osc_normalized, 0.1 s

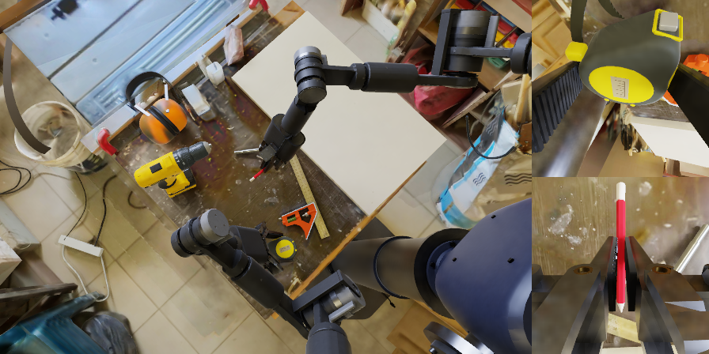R 473 95 70, 2 35 -94, 100 -7 -1, 6. L 284 217 78, -44 -40 -80, 87 -40 -28, 65. Camera 311 254 1087, 14 -13 -98, -70 -71 0

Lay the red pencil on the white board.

[0.072, -0.137, 0.010, -0.004, 0.001, -0.029, 1.00, 0.085, -0.166, 0.012, 0.036, 0.027, 0.051, 0.37]
